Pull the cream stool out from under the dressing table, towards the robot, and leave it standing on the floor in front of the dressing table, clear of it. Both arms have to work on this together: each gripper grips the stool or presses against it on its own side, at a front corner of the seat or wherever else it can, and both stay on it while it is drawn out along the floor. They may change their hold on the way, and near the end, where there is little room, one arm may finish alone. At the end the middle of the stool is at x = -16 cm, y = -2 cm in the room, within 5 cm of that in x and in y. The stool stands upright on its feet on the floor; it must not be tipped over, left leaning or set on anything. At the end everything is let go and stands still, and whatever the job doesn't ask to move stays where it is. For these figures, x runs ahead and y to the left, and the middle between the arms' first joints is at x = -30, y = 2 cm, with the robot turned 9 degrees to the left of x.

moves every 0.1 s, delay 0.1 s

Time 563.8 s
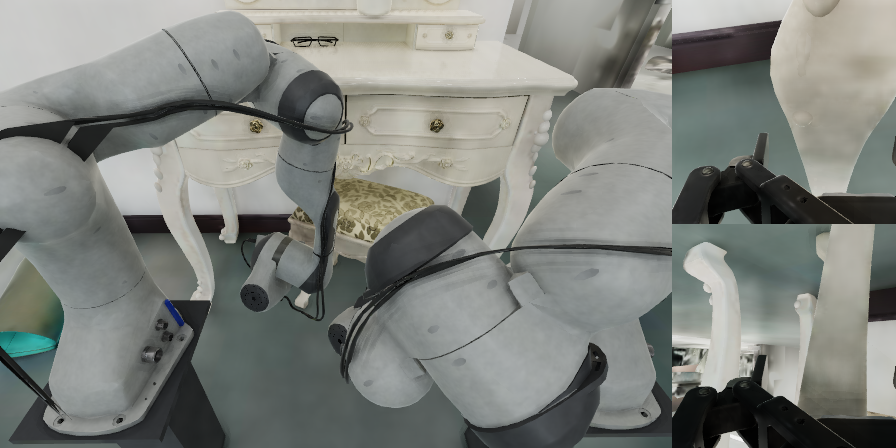C538 R547686412552543574418501557086e527565296 L471690448520548585597500477086e478542386

R500497500499499502460 L499501500500499500460
R500497500499499502460e497493501 L498502499500499500460
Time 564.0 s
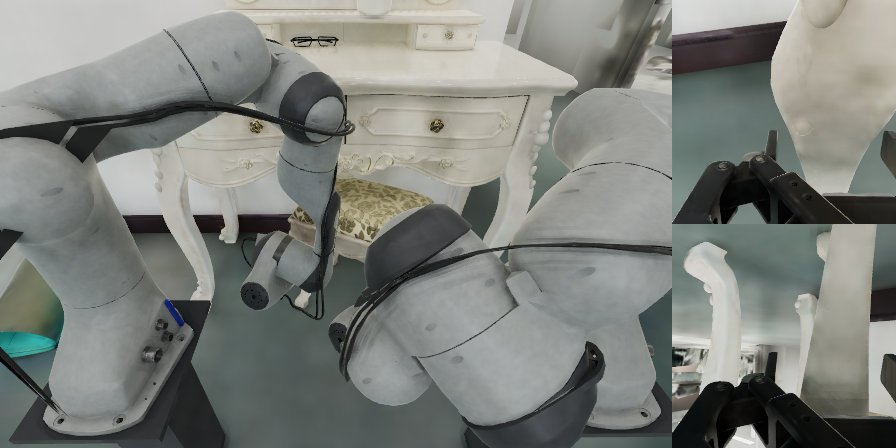C538 R547686413552543574418501557069e527565296 L472690449520548585597500477070e479542385

R500497500499498502460 L497502500500499500460
R501497499499499502460 L497502500500499500460
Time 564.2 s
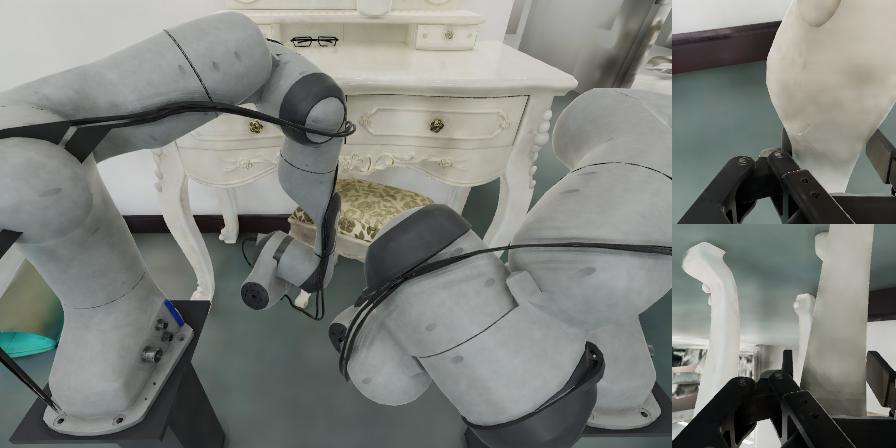C538 R546686413551543575417501556049e527565296 L471690449520548585597500477052e479542385

R504497498499500501460 L499501500501499500460
R504498498499500501460 L500502500501499500460
